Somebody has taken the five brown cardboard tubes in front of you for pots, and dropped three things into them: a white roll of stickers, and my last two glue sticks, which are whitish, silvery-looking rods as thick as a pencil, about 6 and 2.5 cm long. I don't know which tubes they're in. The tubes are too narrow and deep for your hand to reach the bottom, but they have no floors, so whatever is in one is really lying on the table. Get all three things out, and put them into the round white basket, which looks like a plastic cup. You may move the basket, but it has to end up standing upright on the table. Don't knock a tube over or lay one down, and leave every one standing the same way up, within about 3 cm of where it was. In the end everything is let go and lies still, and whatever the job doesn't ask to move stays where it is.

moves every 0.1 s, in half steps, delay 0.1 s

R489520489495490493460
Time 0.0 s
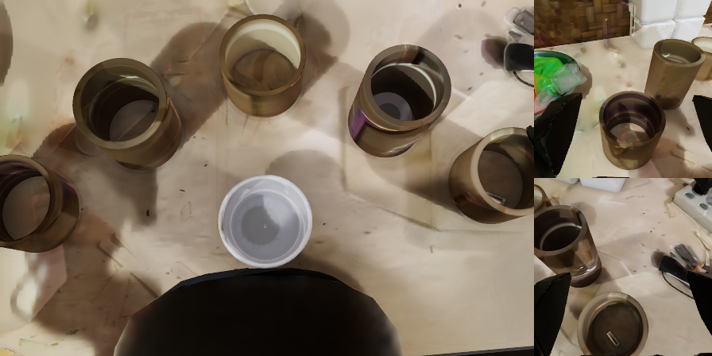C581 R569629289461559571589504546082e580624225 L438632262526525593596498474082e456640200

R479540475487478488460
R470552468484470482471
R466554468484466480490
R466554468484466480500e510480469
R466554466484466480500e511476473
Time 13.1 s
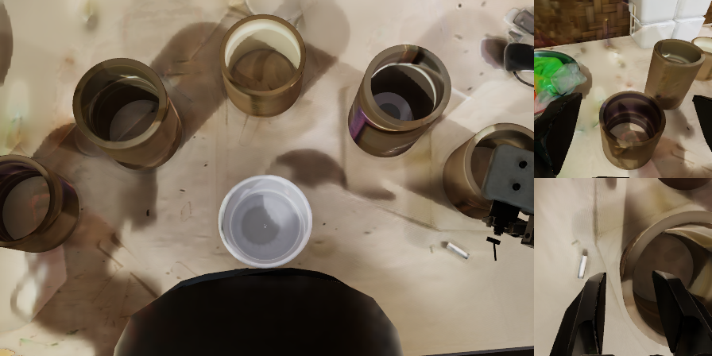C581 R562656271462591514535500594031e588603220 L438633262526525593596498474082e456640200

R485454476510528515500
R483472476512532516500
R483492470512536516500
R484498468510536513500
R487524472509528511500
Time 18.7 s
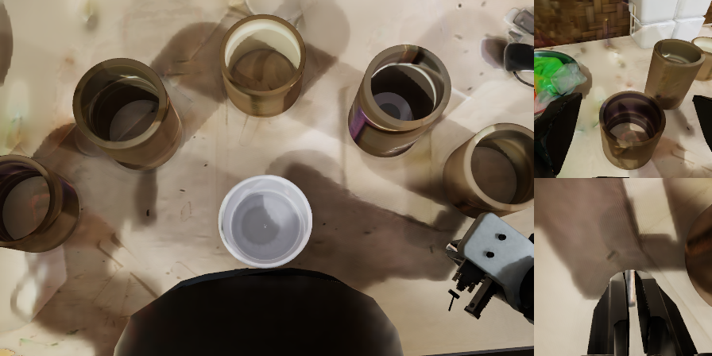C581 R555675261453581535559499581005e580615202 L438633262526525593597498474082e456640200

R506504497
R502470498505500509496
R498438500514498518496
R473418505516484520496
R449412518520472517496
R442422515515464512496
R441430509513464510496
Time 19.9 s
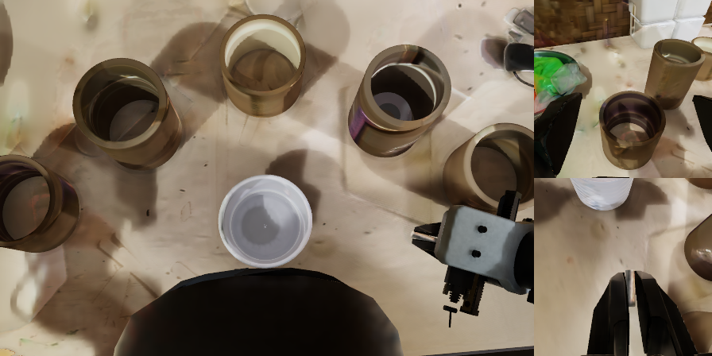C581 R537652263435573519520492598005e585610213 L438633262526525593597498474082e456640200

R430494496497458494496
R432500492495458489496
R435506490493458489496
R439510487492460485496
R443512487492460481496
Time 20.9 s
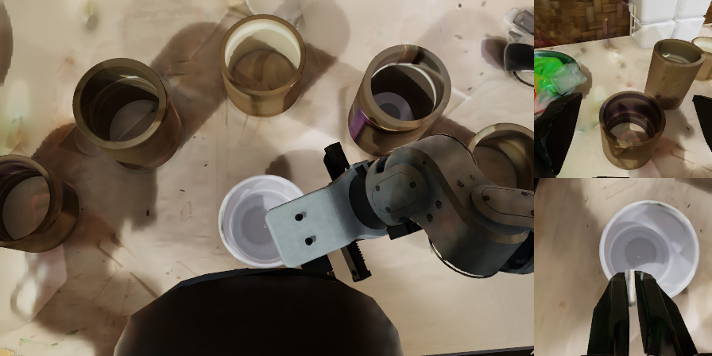C581 R509652264455588484457495590005e571613258 L438633262526525593597498474082e456640200

R483508506506484481496
R481502508506484481496
R474498513510482481496
R487500510508490487496
R487498510507492491496
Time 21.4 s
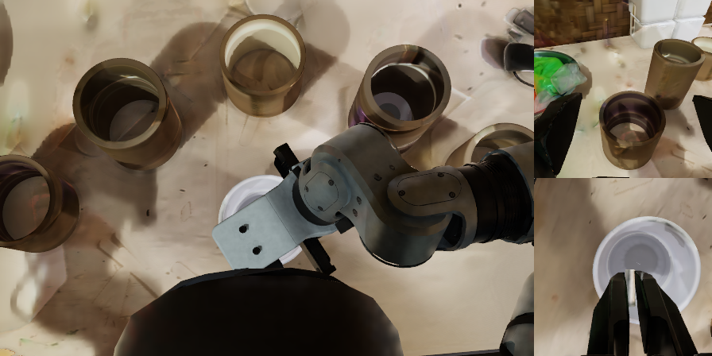C581 R505653263470594481446500584005e560611267 L438633262526525593597498474082e456640200

R484496512507492493496
R480494512509490491496
R482494512509490491496
R482494512509490491496
R484494514509492493496
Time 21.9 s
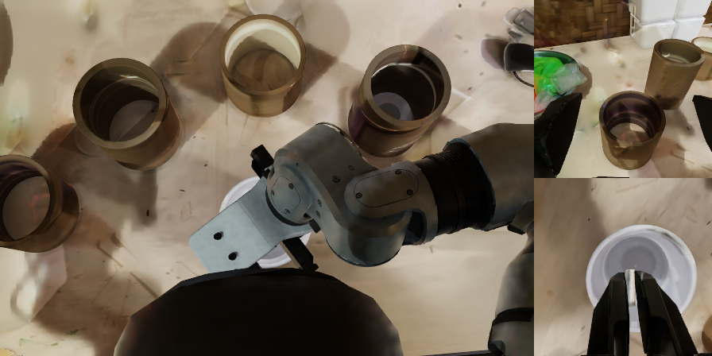C581 R502654264479596482440502580005e554609270 L438633262526525593597498474082e456640200

R486492512506494497496
R491490511506498501496
R493490509506498503496
R491488509506498503496
R491488509506498503496
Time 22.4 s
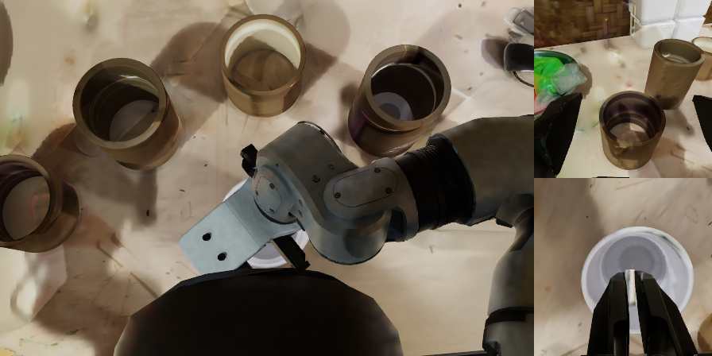C581 R502655264482597482439503579005e551607271 L438633262526525593597498474082e456640200

R491488509506498503496
R493492509
R495494505
R498496504
hold
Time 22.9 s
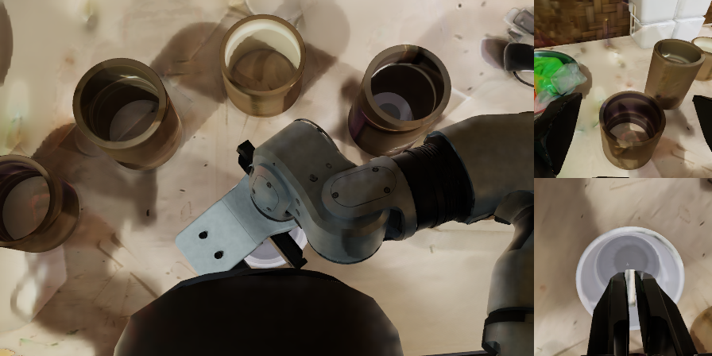C581 R501653265481597484438501579005e551607272 L438633262526525593597498474082e456640200

hold
hold
hold
R500526502
R500552504
R500568502
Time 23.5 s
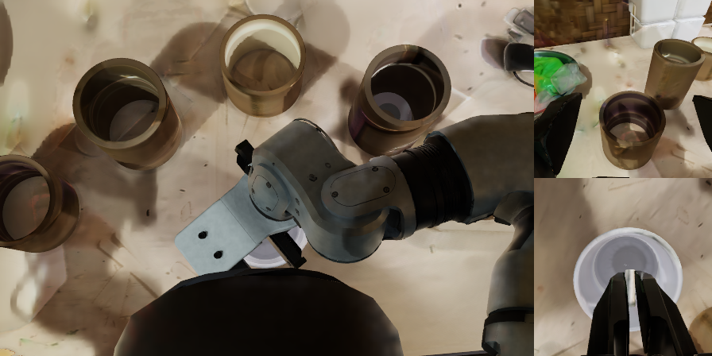C581 R501657265481597484438501579005e551608271 L438633262526525593597498474082e456640200

R500562500
R502552500
R502532498
R500526496
R501526494
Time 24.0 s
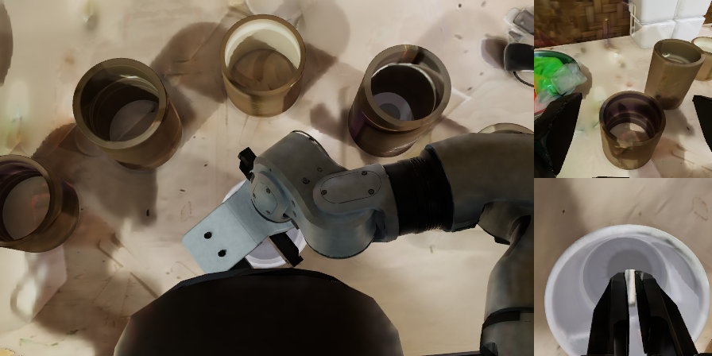C581 R501666266481597485438500579005e551614269 L438633262526525593597498474082e456640200

R503528494
R500524496
R501522494
R501520494
R501520494
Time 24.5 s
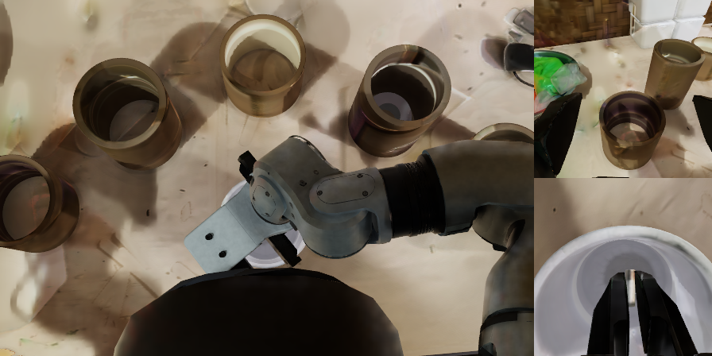C581 R501670266481597485438500579005e551616268 L438633262526525593597498474082e456640200

R501520494
R501514492
R501508492
R501506492
R501506492
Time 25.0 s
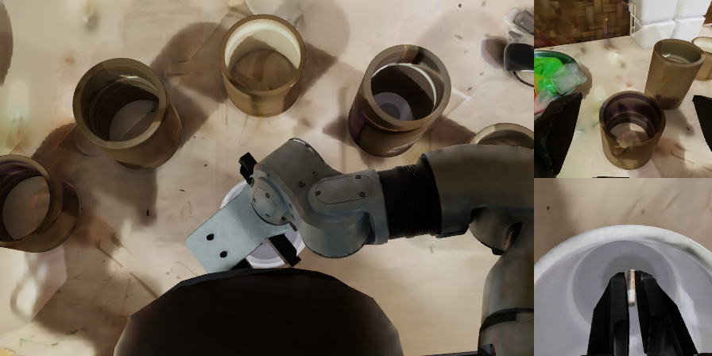C581 R501672266481597485438500579005e551617268 L438633262526525593597498474082e456640200

R501504492
R501502494
R500502496
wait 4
R500500500500500500534
R500500500500500500534
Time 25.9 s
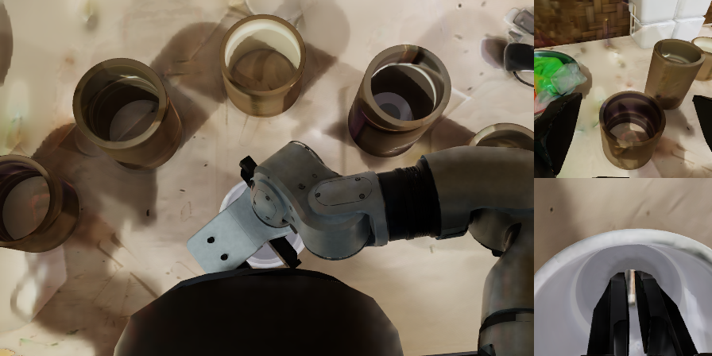C581 R501673266481597484438501579014e551617268 L438633262526525593597498474082e456640200

R500500500500500500524
R500500500500500500505
hold
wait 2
R500466500
R500432500
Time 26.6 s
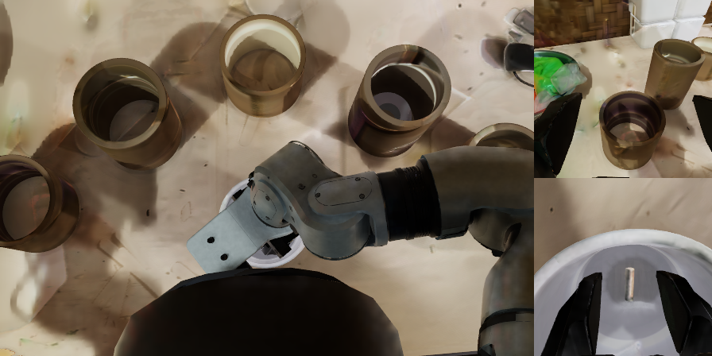C581 R501672266481597484438501578038e551615268 L438633262526525593597498474082e456640200

R503402504500504502500
R511392507498508502500
R528414521498520504500
R542440533497530508500
R552458540497536508500
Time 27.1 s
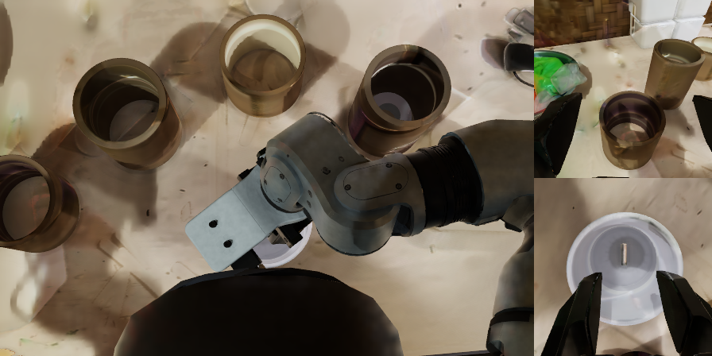C581 R505653269478597486446500584038e556608270 L438633262526525593597498474082e456640200

R551462542497536510500
R549462544497534510500
R549460544499534510500e551470474
R549458546499534510500e545464475
R549458546499536510500
